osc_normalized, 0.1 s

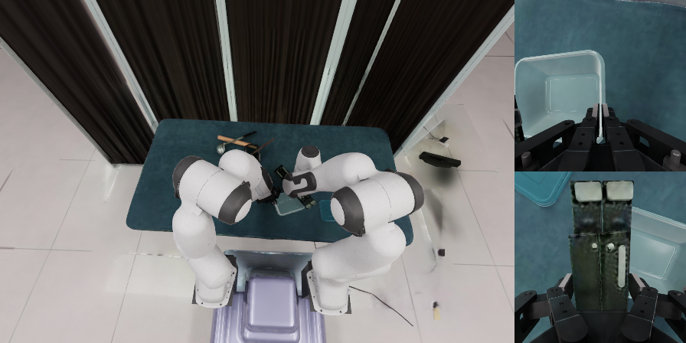R 382 -123 85, 0 0 -100, -62 79 0, 60. L 323 -2 56, -14 -40 -90, -34 88 -34, 3. Camera -193 45 1229, 50 3 -86, 5 -100 -1

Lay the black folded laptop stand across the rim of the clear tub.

[-0.075, 0.041, 0.012, 0.002, 0.001, -0.072, 0.53, 0.000, 0.000, 0.000, 0.000, 0.000, 0.000, 0.99]
